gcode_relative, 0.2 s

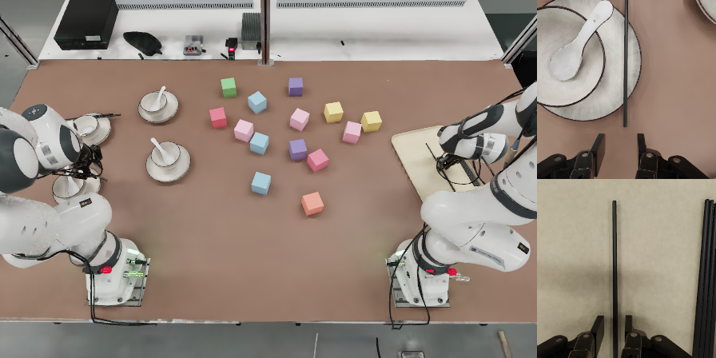R 372 -725 23, 0 0 -100, 26 -97 0, 23. L 302 635 106, 1 1 -100, 92 -39 1, 34. Camera -242 -7 1119, 45 0 -89, 0 -100 0

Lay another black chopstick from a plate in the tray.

T1 G91 G1 X0.2 Y-0.2 Z10.6 A0.2 B0.0 C0.0 S23.7
T2 G91 G1 X-1.0 Y-1.0 Z-19.9 A0.0 B0.0 C0.0 S34.3
